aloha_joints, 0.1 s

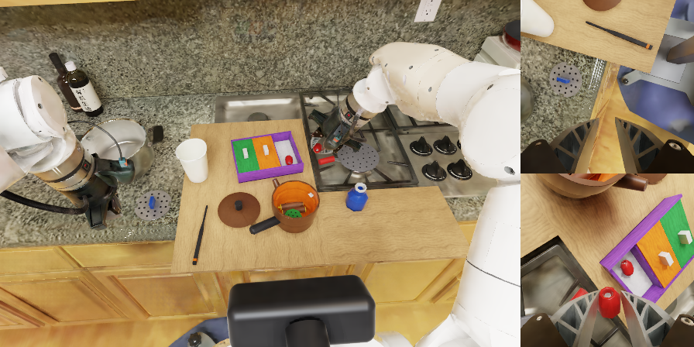R joints 48 -77 -80 -73 41 -46 26, 569 -136 131, 25 35 -91, 46 78 42, 23. L joints -98 -57 94 -111 -67 22 -65, 341 313 209, 18 -3 -98, -94 -29 -16, 17. Camera -21 27 722, 65 -1 -76, -4 -100 -3
[-1.705, -0.999, 1.643, -1.945, -1.161, 0.383, -1.136, 0.20, 0.833, -1.340, -1.390, -1.280, 0.712, -0.796, 0.447, 0.27]

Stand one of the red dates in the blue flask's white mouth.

[-1.705, -0.999, 1.643, -1.945, -1.161, 0.383, -1.136, 0.21, 0.855, -1.294, -1.418, -1.293, 0.897, -0.784, 0.561, 0.14]
